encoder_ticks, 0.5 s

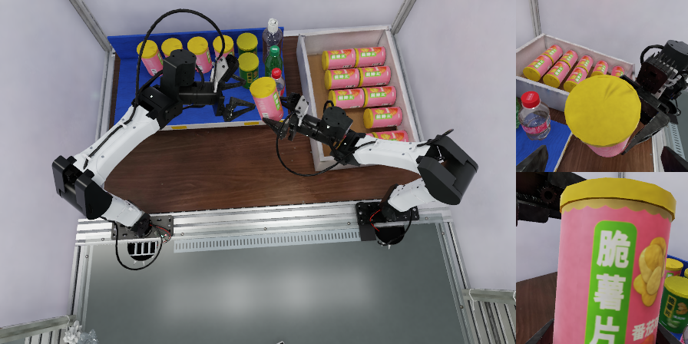R joints 50 84 40 44 -10 0, 266 -35 252, 50 87 0, 87 -50 0, 70. L joints -40 89 82 -19 40 3, 277 33 323, 13 -93 -34, -95 -22 24, 92. Camera -181 21 1031, 32 -1 -95, -6 -100 -1
2619,3006,2505,2551,1936,2053,70,1598,3060,2978,1833,2500,2077,92

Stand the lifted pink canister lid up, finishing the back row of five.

2620,3005,2505,2541,1940,2051,59,1598,3065,2984,1829,2500,2077,93
